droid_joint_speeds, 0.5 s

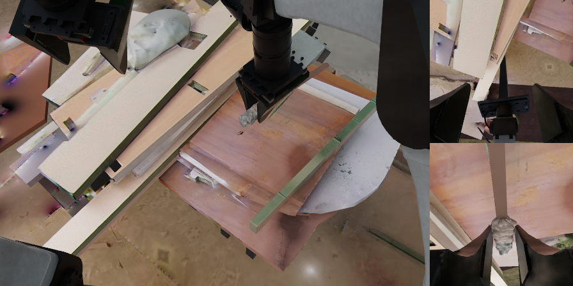R joints 33 126 106 -66 8 80, 362 -4 54, 14 -8 -99, -73 -68 -4, 28. L joints -7 80 94 -80 1 3, 261 216 256, 40 -8 -91, -18 -98 0, 81. Camera -79 5 551, 58 10 -81, 11 -99 -5

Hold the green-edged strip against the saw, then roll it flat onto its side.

[-0.29, -0.19, -0.26, 0.10, -0.15, -0.76, 1.00, -0.47, 0.03, -0.29, 0.27, -0.07, -0.21, 0.16]
